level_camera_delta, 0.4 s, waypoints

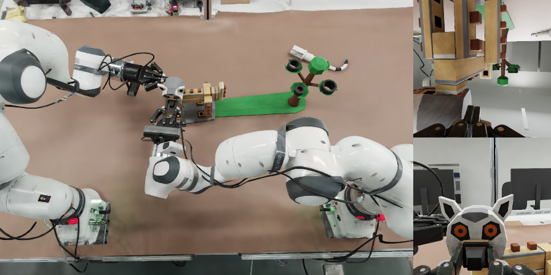R -141 836 446, 10 2 100, 100 0 -10, 30. L -160 829 554, 98 2 -20, 20 1 98, 1. Camera 1032, -1 94 35, 100 1 0

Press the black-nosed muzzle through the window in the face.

R500500500500501500528 L482499520501501498499
